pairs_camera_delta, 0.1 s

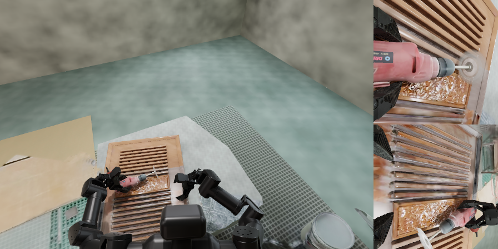R -85 436 1220, -65 55 53, -18 -78 60, 94. L -409 428 1344, 55 31 78, 49 64 -60, 75. Camera 1414, 0 -68 -73

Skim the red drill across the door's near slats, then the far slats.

R: position x=+12 y=+34 z=-18 rotation rx=-4.5 ry=-0.4 rz=-1.7 grip=-1 | L: position x=-53 y=+8 z=-4 rotation rx=+0.1 ry=-4.6 rz=-4.1 grip=-41
